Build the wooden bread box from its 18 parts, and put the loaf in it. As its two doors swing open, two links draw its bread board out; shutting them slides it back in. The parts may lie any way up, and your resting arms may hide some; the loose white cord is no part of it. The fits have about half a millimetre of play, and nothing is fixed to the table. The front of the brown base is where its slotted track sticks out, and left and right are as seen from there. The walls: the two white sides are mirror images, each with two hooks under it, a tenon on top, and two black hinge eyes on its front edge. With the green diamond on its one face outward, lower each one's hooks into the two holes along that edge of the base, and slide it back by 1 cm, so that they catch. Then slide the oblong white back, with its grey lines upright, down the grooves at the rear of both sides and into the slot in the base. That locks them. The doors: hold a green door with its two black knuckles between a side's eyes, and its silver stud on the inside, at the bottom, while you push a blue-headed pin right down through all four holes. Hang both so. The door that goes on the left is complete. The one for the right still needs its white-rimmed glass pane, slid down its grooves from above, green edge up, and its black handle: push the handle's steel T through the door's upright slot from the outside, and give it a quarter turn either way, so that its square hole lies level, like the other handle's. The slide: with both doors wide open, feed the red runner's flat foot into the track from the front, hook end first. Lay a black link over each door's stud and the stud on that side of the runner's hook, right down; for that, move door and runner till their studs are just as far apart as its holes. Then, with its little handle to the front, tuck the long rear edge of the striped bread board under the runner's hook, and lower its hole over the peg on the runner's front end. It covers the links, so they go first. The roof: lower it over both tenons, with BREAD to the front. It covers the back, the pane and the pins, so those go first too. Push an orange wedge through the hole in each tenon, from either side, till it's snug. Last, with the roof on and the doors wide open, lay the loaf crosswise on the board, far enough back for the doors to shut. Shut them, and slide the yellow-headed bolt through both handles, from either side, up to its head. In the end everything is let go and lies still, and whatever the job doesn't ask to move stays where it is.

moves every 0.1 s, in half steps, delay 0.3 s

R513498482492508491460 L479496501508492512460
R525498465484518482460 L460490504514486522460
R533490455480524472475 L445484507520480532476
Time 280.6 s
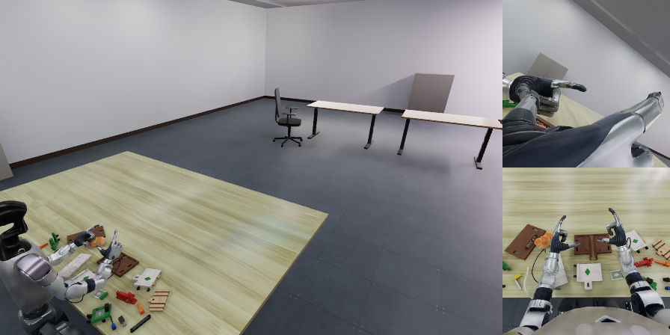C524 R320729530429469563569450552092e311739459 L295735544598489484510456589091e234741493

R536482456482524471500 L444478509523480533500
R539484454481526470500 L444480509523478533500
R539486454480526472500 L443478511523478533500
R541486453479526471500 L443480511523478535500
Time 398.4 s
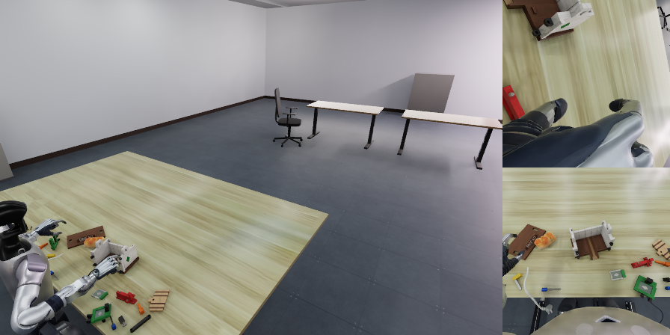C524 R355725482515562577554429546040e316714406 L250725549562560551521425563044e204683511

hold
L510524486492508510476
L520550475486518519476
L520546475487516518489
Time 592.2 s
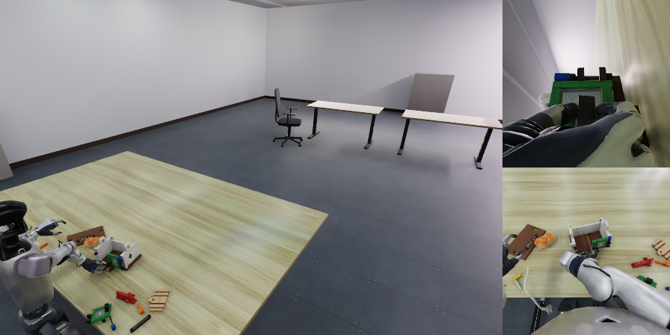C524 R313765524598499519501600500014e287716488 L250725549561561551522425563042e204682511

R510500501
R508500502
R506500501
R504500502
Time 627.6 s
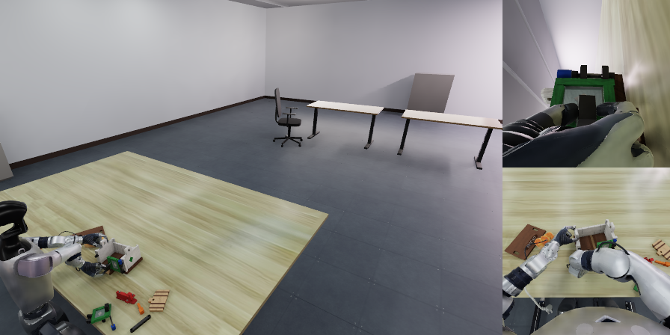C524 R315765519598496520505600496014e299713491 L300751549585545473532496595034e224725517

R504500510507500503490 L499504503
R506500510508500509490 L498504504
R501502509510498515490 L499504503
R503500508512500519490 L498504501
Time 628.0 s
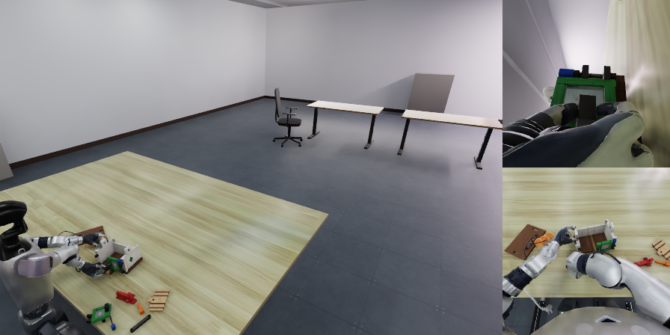C524 R315766519598492520510599495014e295715490 L300751549585546473532496595034e224725517

R503502508511502514490 L498504501
R502502506508502509490 L498504501
R503500508504504500490 L498504501
R503500508503502493490 L498504501
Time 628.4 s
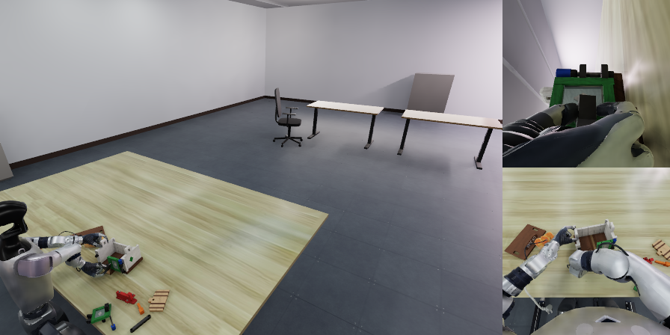C524 R315766519598498522503600497014e300713491 L300751549585546473532496595034e224725517

R507500507500504488490 L498504501
R504500507499502484490 L498504501
R507498507501502490490 L498504501
R506496510504502495490 L498504501
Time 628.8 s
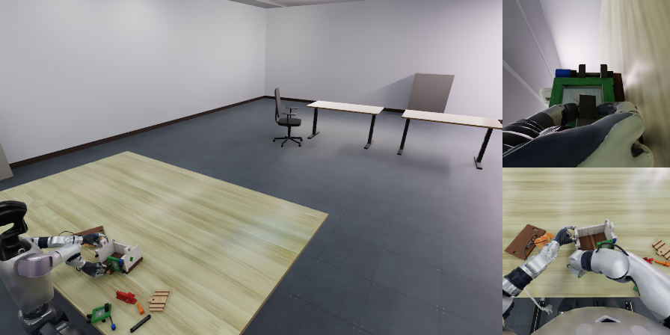C524 R315766519598495521506600497014e299713491 L300751549585546473532496595034e224725517

R501498509506498506490 L498504501
R504496510509500511490 L498504501
R496498509512500519490 L498504501
R499496510514502517490 L498504501
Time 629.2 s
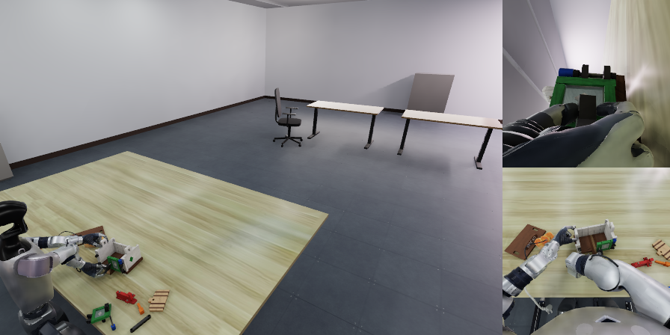C524 R315766519597491520510599494014e295715490 L300751549585546473532496595034e224725517

R499498510511502514490 L498504501
R499496510508500509490 L498504501
R499496510505500497490 L498504501
R501496509504502491490 L498504501
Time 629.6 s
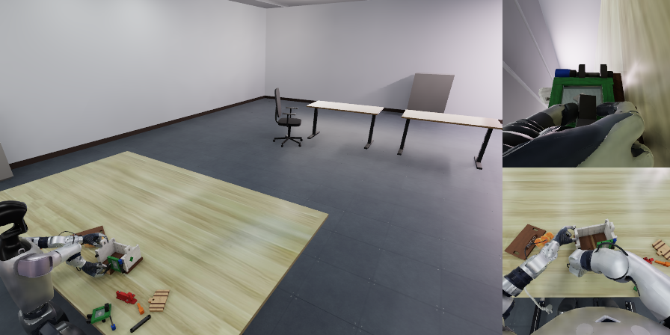C524 R315766519598498521503600497014e300713491 L300751549585545473532496595034e224725517

R506494510504502491490 L498504501
R505494508504500495490 L498504501
R501494509 L498504501
R502494511 L498504501
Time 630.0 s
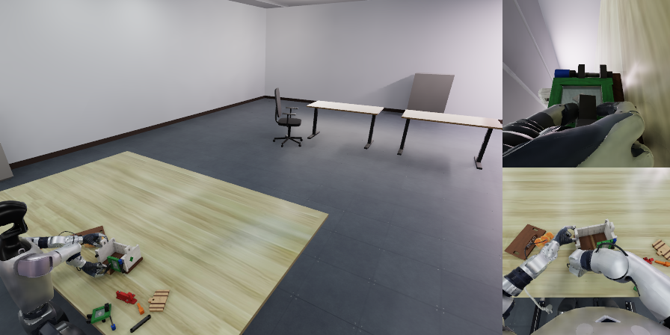C524 R315766519598497520504600496014e299713491 L300751549585545473532496595034e224725517

R501496509 L498504501
R504496510 L498504501
R504496510 L498504501
R501496509 L498504501
R501494509 L498504501
R501494509 L498504501
R501496509 L498504501
R501496509 L498504501
R504496510 L498504501
R502494506 L498504501
R500494504 L498504501
R497494502 L498504501
R497492502 L498504501
R497492502 L498504501
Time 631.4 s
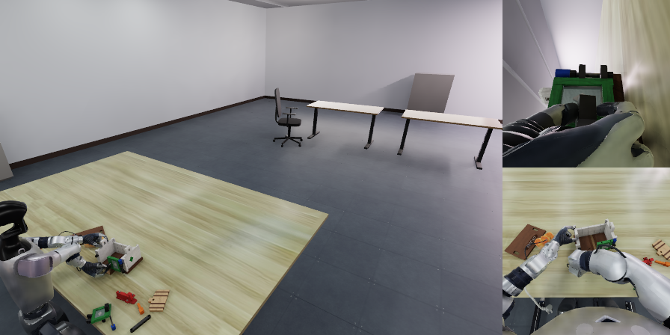C524 R316766519598496520505600496014e298713491 L300751549585545473532496595034e224725517

R499492506 L498504501
R498492508 L498504501
R495492510 L498504501
R498494508 L498504501
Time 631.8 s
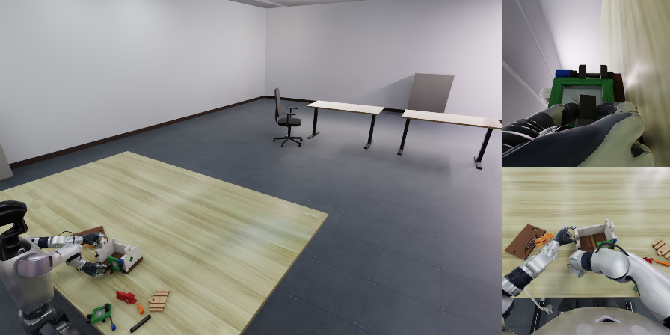C524 R316766519598496520505600498014e300713491 L300751549585546473532496595034e224725517

R498494508 L498504501
R502494506 L498504501
R503494505 L498504501
R505494504 L498504501
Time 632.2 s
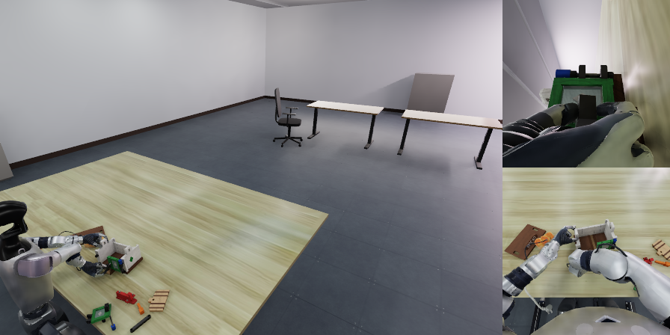C524 R315766519598496519504600497014e299713491 L300751549585546473532496595034e224725517

R506494506 L498504501
R505494504 L498504501
R503494505 L498504501
R502494506 L498504501
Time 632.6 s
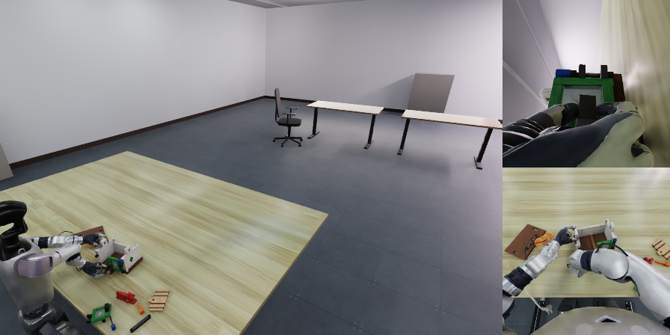C524 R316766519598496520505600497014e300713491 L300751549585546473532496595034e224725517

R498494508 L498504501
R495494508 L498504501
R498494508 L497504502
R498494508 L498504501
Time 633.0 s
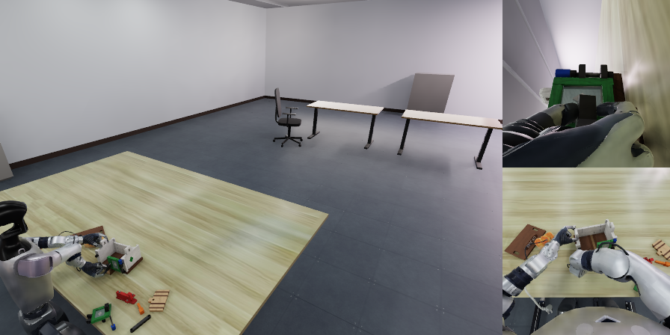C524 R316766519598497520504600497014e300713491 L300751549585546473532496595034e224726517

R498494508 L498504501
R502494506 L497504502
R503494505 L498504501
R503496505 L498504501
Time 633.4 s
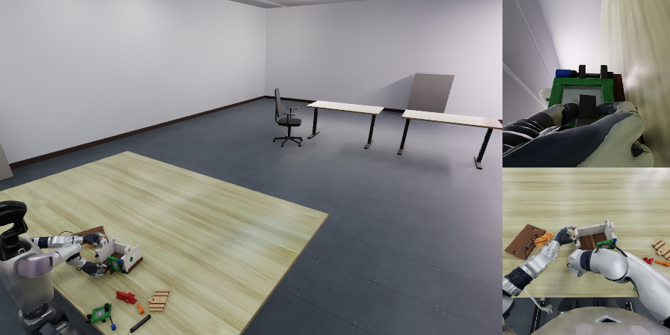C524 R316766519598496519504600496014e299713491 L300751549585546473532496595034e224726517

R505496504 L497504502
R505496504 L497504502
R503496505 L498504501
R502494506 L497504502
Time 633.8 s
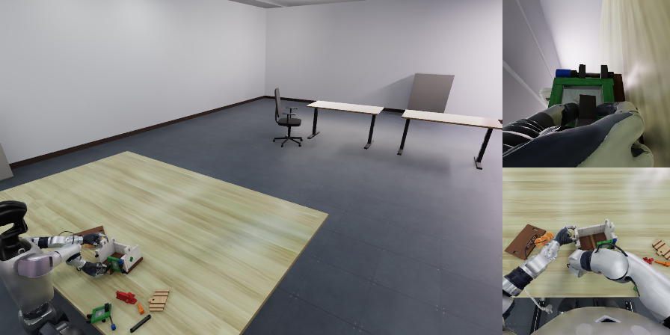C524 R316766519598496520505600497014e299713491 L300751549585546473532496595034e224726517

R497496507 L498504501
R495496508 L498504501
R495494508 L498504501
R498496508 L498504501
